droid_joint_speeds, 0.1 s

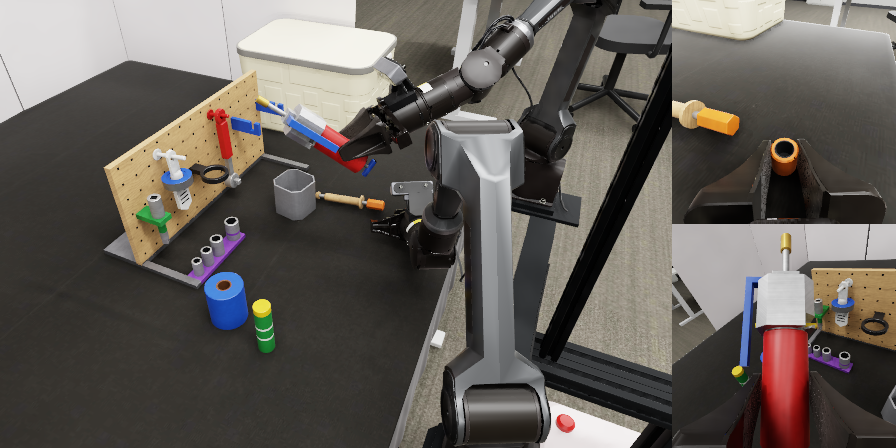R joints 58 82 -44 56 -18 -36, 283 8 250, 71 60 -36, 56 -80 -23, 38. L joints -64 133 -53 0 -51 0, 207 -158 16, 37 -83 -41, -91 -41 1, 20. Camera 50 620 639, 29 -71 -64, -93 -38 1

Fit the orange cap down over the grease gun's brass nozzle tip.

[-0.02, 0.05, 0.00, 0.04, -0.01, 0.03, 1.00, 0.00, 0.00, 0.00, 0.00, 0.00, 0.00, 1.00]
